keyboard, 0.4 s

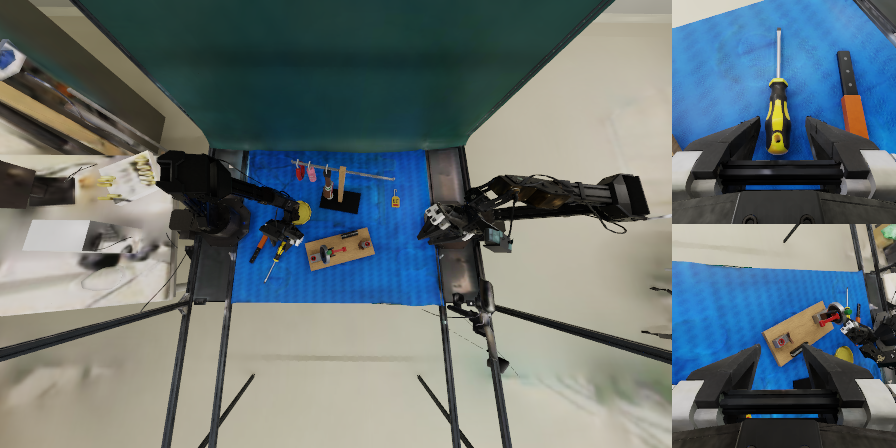R 260 531 64, -55 69 -47, -83 -52 21, 44. L -228 781 60, -34 62 -71, -91 0 43, 44. Camera 802, 0 98 20, 100 0 0

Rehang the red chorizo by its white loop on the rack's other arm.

L> d7 r15 w17
